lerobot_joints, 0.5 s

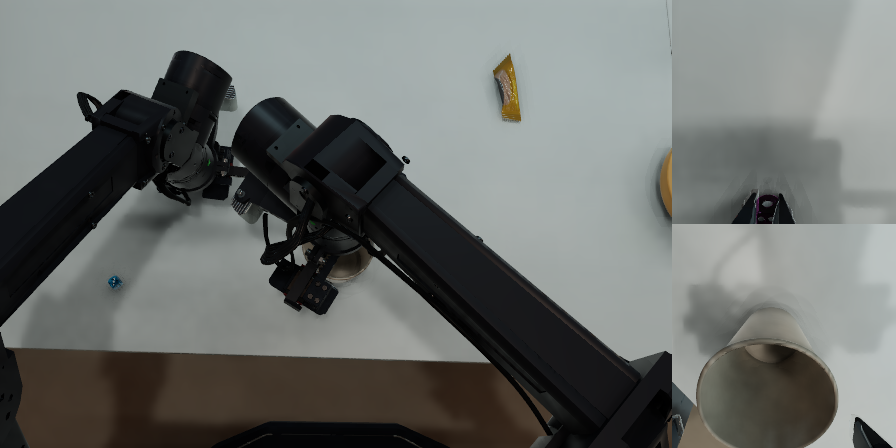R joints 48 124 121 -86 3 -12, 294 -2 117, 2 -2 -100, 86 -51 2, 86. L joints -21 115 85 -49 -4 -14, 395 163 13, 15 -1 -99, -11 -99 -1, 11. Camera 144 2 789, 24 0 -97, 1 -100 0
{"right_j1.pos": 47.8, "right_j2.pos": 123.7, "right_j3.pos": 120.9, "right_j4.pos": -85.8, "right_j5.pos": 2.8, "right_j6.pos": -11.7, "right_grip.pos": 98, "left_j1.pos": -21.2, "left_j2.pos": 115.4, "left_j3.pos": 85.3, "left_j4.pos": -48.7, "left_j5.pos": -3.8, "left_j6.pos": -14.1, "left_grip.pos": 12}

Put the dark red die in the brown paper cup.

{"right_j1.pos": 43.0, "right_j2.pos": 108.0, "right_j3.pos": 101.8, "right_j4.pos": -78.7, "right_j5.pos": 3.0, "right_j6.pos": -5.4, "right_grip.pos": 100, "left_j1.pos": -26.7, "left_j2.pos": 109.8, "left_j3.pos": 88.0, "left_j4.pos": -56.7, "left_j5.pos": -3.5, "left_j6.pos": -11.9, "left_grip.pos": 5}
